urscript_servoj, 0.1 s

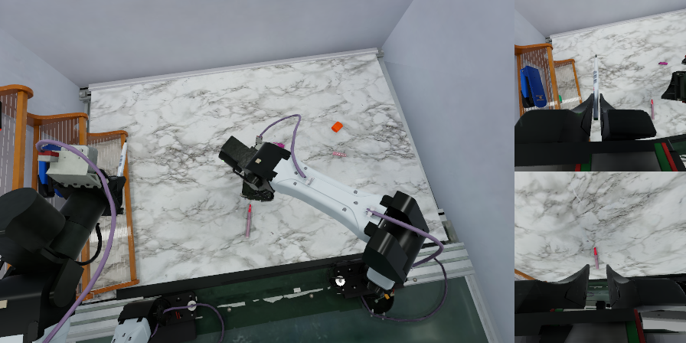R joints 44 115 94 -62 3 61, 264 -12 86, 9 5 -99, -28 -96 -7, 35. L joints -3 59 62 -33 6 7, 319 277 274, 86 -14 -49, -19 -98 -6, 11. Camera 149 -1 766, 27 -4 -96, -16 -99 0
servoj([0.7718, 2.0095, 1.6332, -1.0802, 0.0538, 1.0561]) # right
rq_move(150) # right
servoj([-0.0552, 1.0251, 1.0812, -0.5713, 0.1063, 0.1255]) # left
rq_move(222) # left

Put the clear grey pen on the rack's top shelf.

servoj([0.8170, 1.9542, 1.5655, -1.0129, 0.0513, 1.0806]) # right
rq_move(149) # right
servoj([0.0924, 1.1016, 1.2205, -0.6127, 0.2827, 0.2209]) # left
rq_move(255) # left
